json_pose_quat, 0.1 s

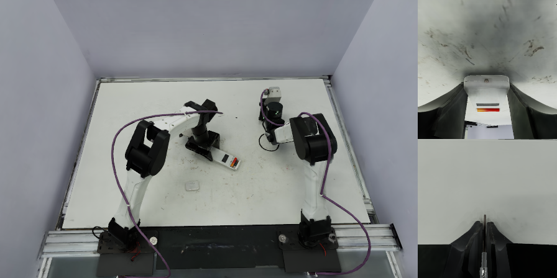R 566 -231 18, 96 1 -29, 0 -100 -1, 5. L 339 9 15, -7 -13 -99, 87 -50 0, 54. Camera -170 19 950, 52 0 -85, -2 -100 -2
{"right": {"position": [0.566, -0.231, 0.018], "rotation": [0.003, -0.803, 0.000, -0.597], "gripper": 0.005}, "left": {"position": [0.339, 0.009, 0.015], "rotation": [0.039, 0.864, 0.499, -0.064], "gripper": 0.054}}

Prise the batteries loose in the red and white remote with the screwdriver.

{"right": {"position": [0.566, -0.231, 0.017], "rotation": [-0.001, -0.805, 0.002, -0.594], "gripper": 0.024}, "left": {"position": [0.340, 0.007, 0.013], "rotation": [0.041, 0.861, 0.503, -0.066], "gripper": 0.035}}
